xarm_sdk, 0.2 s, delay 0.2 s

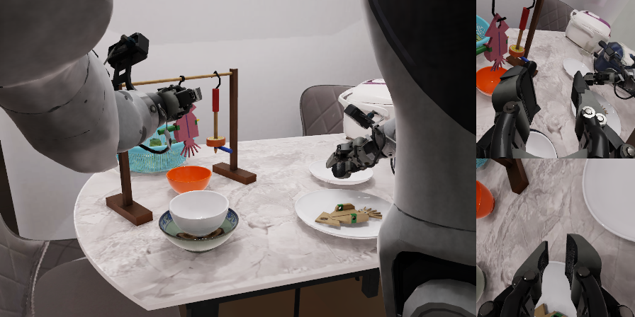R 335 -210 80, 82 10 -56, -30 -77 -57, 18. L 399 163 284, 46 -89 1, -82 -42 39, 34. Camera -193 560 407, 71 -63 -32, -66 -75 0
right.set_servo_cartesian([334.5, -210.2, 79.5, -134.7, -36.8, -52.4])
right.set_gripper_position(128)
left.set_servo_cartesian([398.9, 162.8, 283.5, 88.5, -66.8, 28.7])
left.set_gripper_position(242)

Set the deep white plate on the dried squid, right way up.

right.set_servo_cartesian([305.6, -246.6, 76.4, -129.0, -27.5, -69.8])
right.set_gripper_position(124)
left.set_servo_cartesian([399.1, 162.9, 283.7, 88.8, -66.8, 28.6])
left.set_gripper_position(241)
